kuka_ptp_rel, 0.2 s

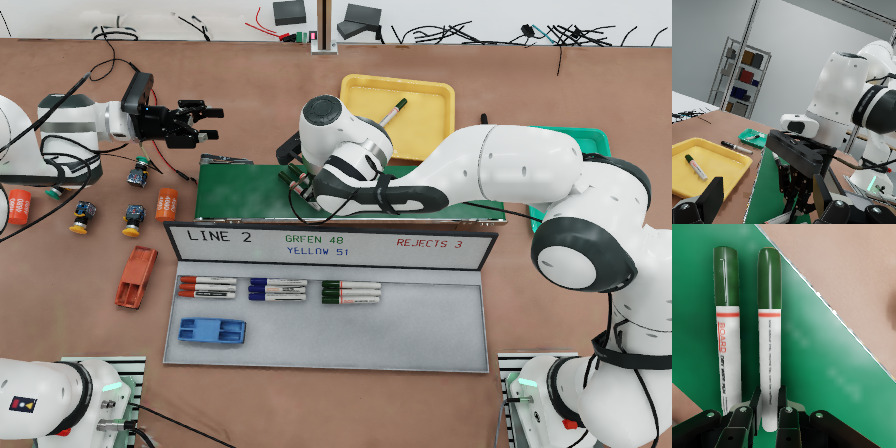R joints 31 40 22 -90 -19 126 14, 454 1 91, 0 0 -100, 72 -70 0, 17. L joints -9 25 7 -120 -94 89 125, 546 229 258, 0 -100 0, -94 0 34, 76. Camera 7 3 1092, 34 -3 -94, -1 -100 3

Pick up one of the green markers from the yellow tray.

R: PTP_REL {A1 0.02, A2 0.02, A3 0.01, A4 0.14, A5 0.01, A6 -0.11, A7 -0.01}
R: GRIP(0.0)
L: GRIP(76.1)
